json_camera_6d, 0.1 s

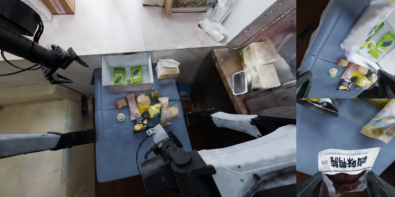R 73 210 402, -5 21 98, 79 -59 16, 64. L -314 -115 369, 20 18 96, 72 -70 -2, 97. Camera 569, 6 -21 -98
{"right": {"position": [0.073, 0.210, 0.402], "rotation": [-0.611, -0.780, 0.135, 0.790, -0.591, 0.163], "gripper": 0.064}, "left": {"position": [-0.314, -0.115, 0.369], "rotation": [-0.669, -0.695, 0.264, 0.716, -0.698, -0.021], "gripper": 0.097}}

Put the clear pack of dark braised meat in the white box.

{"right": {"position": [0.065, 0.184, 0.389], "rotation": [-0.648, -0.753, 0.110, 0.759, -0.627, 0.177], "gripper": 0.062}, "left": {"position": [-0.314, -0.115, 0.369], "rotation": [-0.670, -0.695, 0.262, 0.716, -0.698, -0.020], "gripper": 0.098}}
